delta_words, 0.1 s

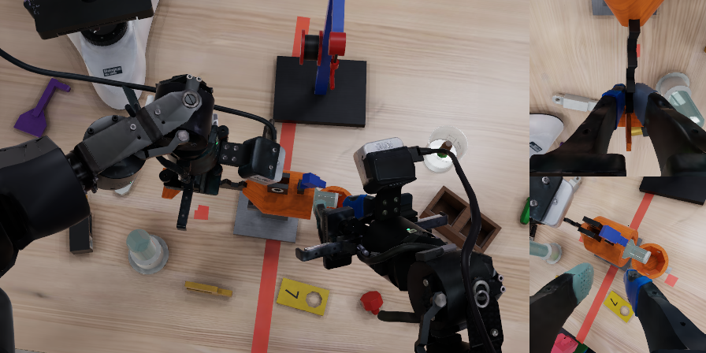R 75 717 204, -40 73 55, 91 29 29, 29. L -77 802 262, 1 100 0, -15 0 -99, 6. Camera 910, 0 95 32, 100 0 0

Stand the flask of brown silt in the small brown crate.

R right 9 down 8 near 1 tipnear 10 cw 12 tipleft 15 open 1 L right 0 tipaway 0 close 6
